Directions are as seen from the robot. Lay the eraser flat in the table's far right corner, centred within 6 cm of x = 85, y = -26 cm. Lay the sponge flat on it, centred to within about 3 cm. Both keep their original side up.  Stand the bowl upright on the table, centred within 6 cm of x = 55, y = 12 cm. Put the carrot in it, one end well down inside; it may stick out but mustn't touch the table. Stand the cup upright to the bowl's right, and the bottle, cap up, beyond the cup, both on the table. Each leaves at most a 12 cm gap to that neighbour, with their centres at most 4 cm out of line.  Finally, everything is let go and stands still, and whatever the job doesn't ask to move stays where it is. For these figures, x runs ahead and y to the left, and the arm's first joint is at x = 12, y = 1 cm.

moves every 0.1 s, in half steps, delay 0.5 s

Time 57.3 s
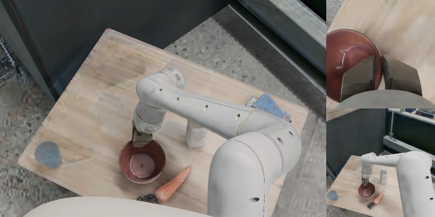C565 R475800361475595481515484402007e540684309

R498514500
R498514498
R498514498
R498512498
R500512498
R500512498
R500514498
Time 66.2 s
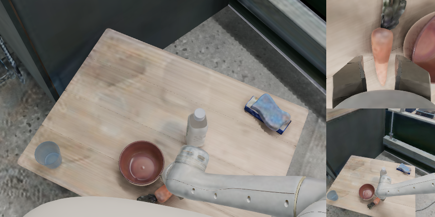C565 R502810329491598516567518428049e568679276

R496510501
R498512500
R498512500
R498510500
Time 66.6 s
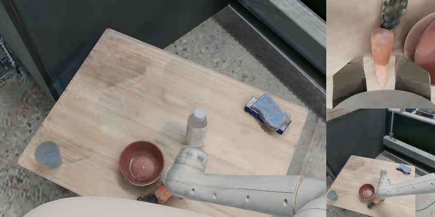C565 R502812329490598516567518428049e568680277

R498510500
R498510500
R498506500
R498504500
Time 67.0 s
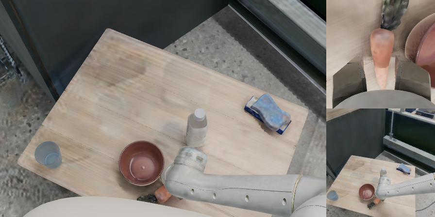C565 R502813330490598516567518428049e568681278

hold
hold
R500502500500500500460
R500502500500500500460
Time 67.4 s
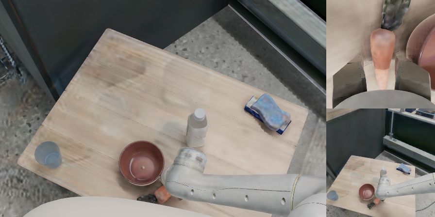C565 R502815330490598516567518428049e568682279

R500502500500500500465
R500502500500500500472
R500502500500500500472
R500502500500500500472
R500490500
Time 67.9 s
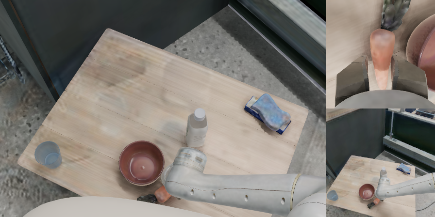C565 R501815330490598516567518428032e568682279

R500478498
R500468500
R502466502
R503466504
R501466504
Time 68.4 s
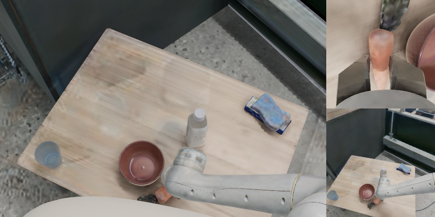C565 R501815330490598516567518428028e568682279

R501466504
R501476504
R503476504
R500470502
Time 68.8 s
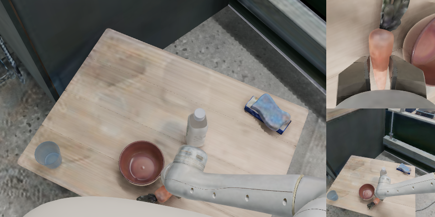C565 R501810329490598515568518429028e567679276

R501466504
R501466504
R502466502
R502466502
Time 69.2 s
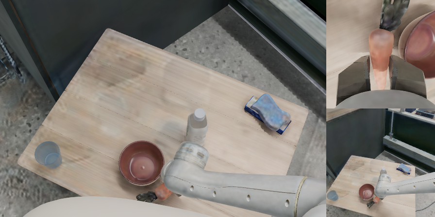C565 R501805329490598515568518428028e567676273

R501466504
R501476504
R500488502
R502494500
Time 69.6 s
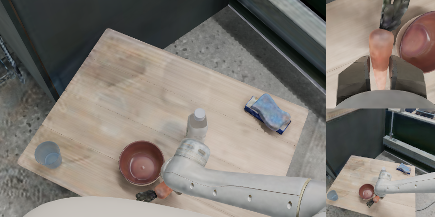C565 R501799329490598515568518429028e566673270

R500496500
hold
hold
hold
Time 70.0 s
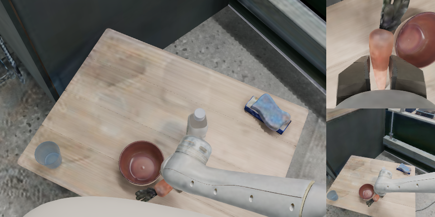C565 R501794330490598516568518428028e566670267

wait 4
R481494506496510509490e499502504
R429482522488536533490e496508519
R375462548480564555490e491512536
R356444566472576563490e487516547
R372438573471570557490e487516546
R419458555481546538490e490512533
R468486523493516516490e495506517
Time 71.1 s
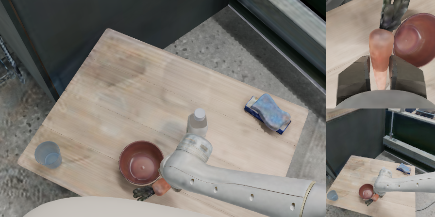C565 R497792331485598514560521423028e565670267

R495502503
R498504500
R498504500
hold
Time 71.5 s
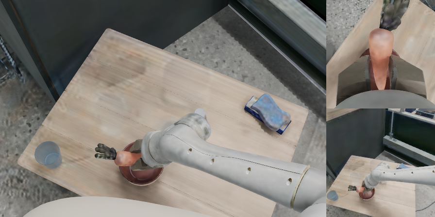C565 R473781343452587513505518402028e564672273

hold
hold
hold
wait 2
R500512500
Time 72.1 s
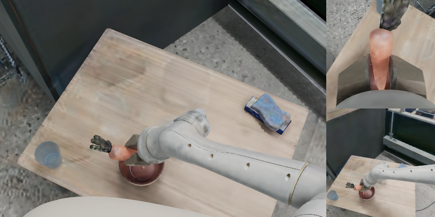C565 R470780345449585514500516401028e563673275

R500524500
R499530496
R499532494
R499532496
R501530496
R501526496
R499518496
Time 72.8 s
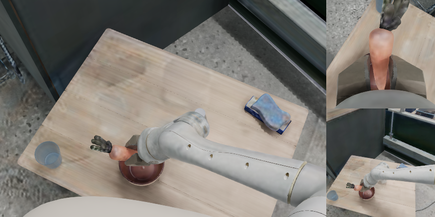C565 R470783345449585514500516401028e563674277

R499516496
R500518498
R500520498
R499518496
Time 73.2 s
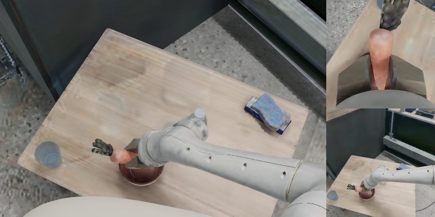C565 R470788345449585514500516401028e563677279

R499516496
R499516496
R499514496
R501512496
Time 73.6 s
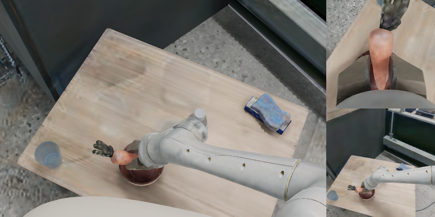C565 R470792345449585514500516401028e563678281

R502512498
R500510498
R499510496
R499510496
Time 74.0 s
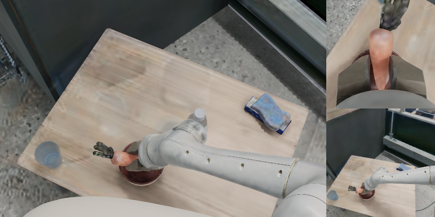C565 R470795345449585514500516401028e563679283

R499510496
R499510496
R500510498
R502510498
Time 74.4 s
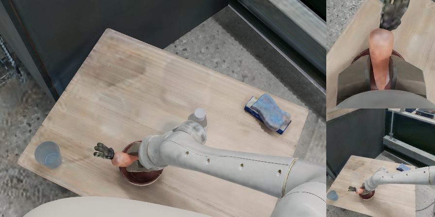C565 R470796345449585514500516401028e563680284

R500510498
R500510498
R499508496
R499506496
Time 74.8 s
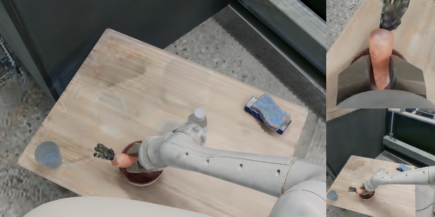C565 R470798345449585514500516401028e563681285

R499502496
R499502496
hold
R502502498500500500516
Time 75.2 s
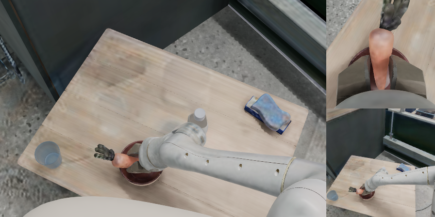C565 R470800345449585514500516401028e563682286

R502502498500500500516
R502502498500500498513
hold
hold
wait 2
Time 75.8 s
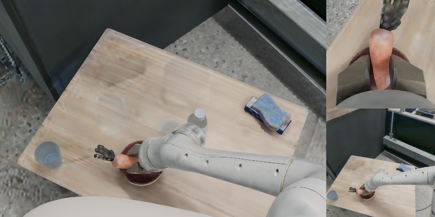C565 R470800345449585514500516401035e563682286

R500488498
R500476498
R498468500
R501466504
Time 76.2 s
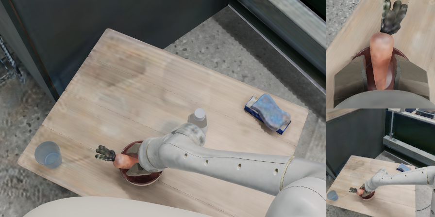C565 R470800345450585514500516401043e563682286

R501466504
R501466504
R501470504
R501468504
R501468504
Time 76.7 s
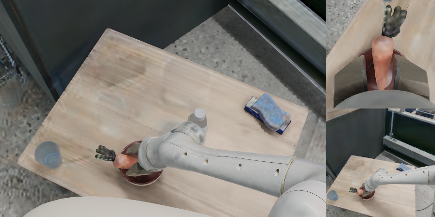C565 R470796344450586513501515401043e562680284

R501466504
R500466502
R501466504
R501466504
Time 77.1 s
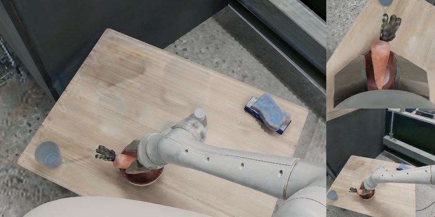C565 R470791344450586513501515401043e563677281

R501470504
R501470504
R498468502
R498466502
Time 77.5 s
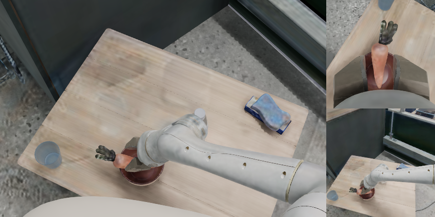C565 R470785344450586513501515401043e563674278

R501466504
R501466504
R501464504
R500468502
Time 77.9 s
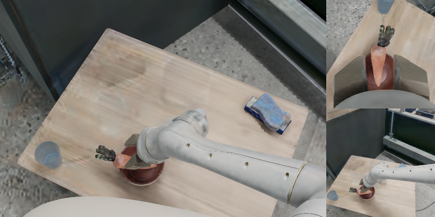C565 R470779344450586513501515401043e563672275

R500482502
R500492502
R500496502
R500496502
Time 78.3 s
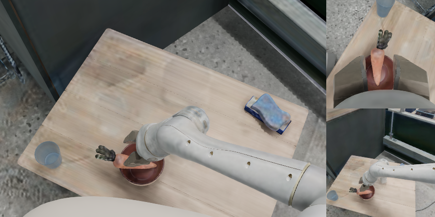C565 R470774344450586513501515401043e562670273

hold
hold
hold
hold
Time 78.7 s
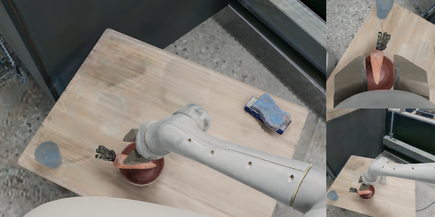C565 R470771344450586513501516401043e562669271

R487502507498498500500e497506515
R451508520496496501500e478516553
R398520533492494500500e451528600
R350532536489490496500e417540637
R315542531489486494500e385548656
R295550517488486492500e357552653
R294556501488488490500e342552638
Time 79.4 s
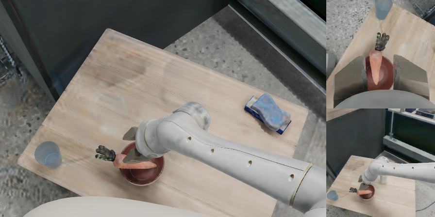C565 R469770346450586513500515401043e560670274

R310556487490490490500e343548611
R347548480494492489500e367540578
R402534479496494493500e411526544
R457518488e461512518
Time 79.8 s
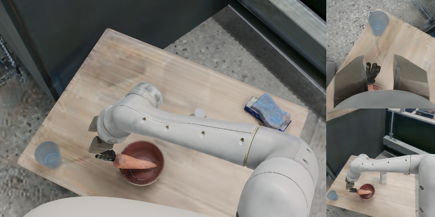C565 R440776354452588505505508400043e544677297

R491508498
R502506502
R500504500
R500504500
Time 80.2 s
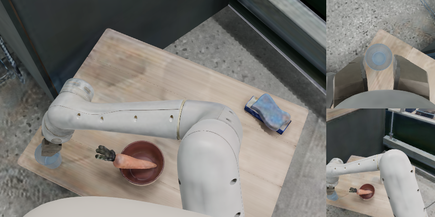C565 R407784353458591498509502400043e519685317

R500504500
R500504500
R500504500
R500504498
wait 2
R500514500500500500540
R500526500500500500540
R501534496498500500540
R501532496498500500522
R502530498500500500509
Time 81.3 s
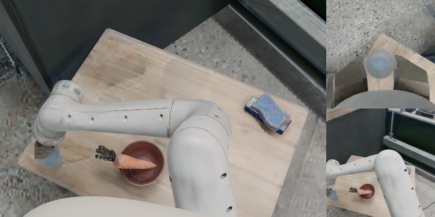C565 R404786353459591497510501401043e514686319

R500528498
R500524498
R500522498
R502520498
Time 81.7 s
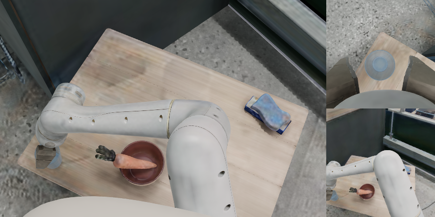C565 R404790353459591497510501401092e514688320

R501520496
R499518496
R500516498
R500514498
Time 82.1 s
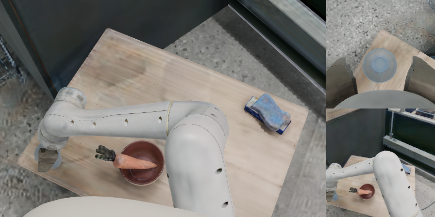C565 R404795353459591497510502400097e513691321

R500512498
R500510498
R500510498
R500510498
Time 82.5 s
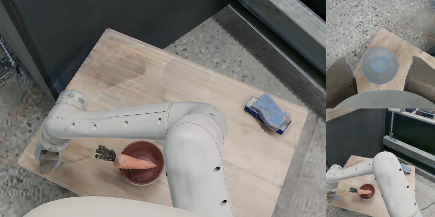C565 R404798353459591497510501400097e513692322

R499510496
R501510496
R502510498
R500510498
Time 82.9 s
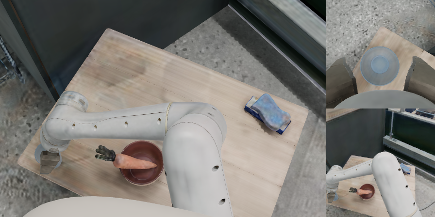C565 R404800353459591497510501400097e513693323

R500510498
R500510498
R500510498
R500510498
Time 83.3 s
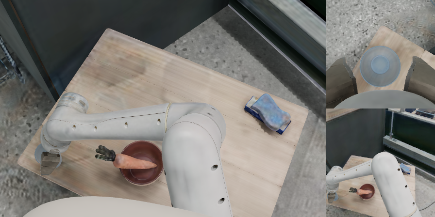C565 R404802353459591497510501400097e512694323

R500508498
R500504498
hold
hold
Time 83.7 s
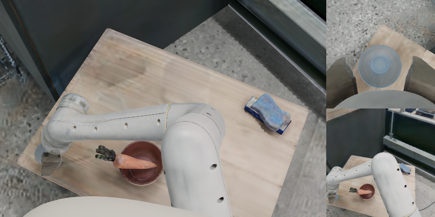C565 R404804353459591497510501400097e512695324

hold
hold
hold
R502500500500500500460
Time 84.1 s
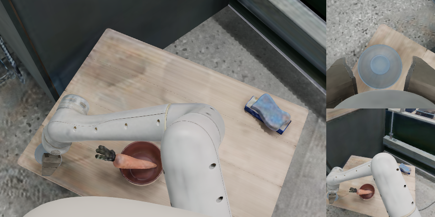C565 R404805353459591497510501400097e512696324

R502500500500500500460
R500500500500500500460
R500500502500500500460
R500500502500500500460
R500500500500500500460
R500488500
R500476502
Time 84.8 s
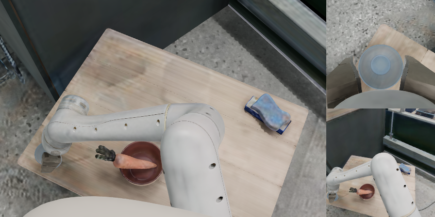C565 R404805352459591497510501401076e512696324

R500466502
R498466502
R499478504
R501490504
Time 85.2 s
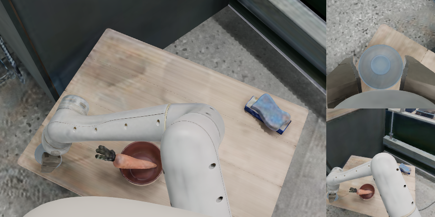C565 R404805352459591497510501401075e512695324

R501494504
R501494504
R501494504
R501494504
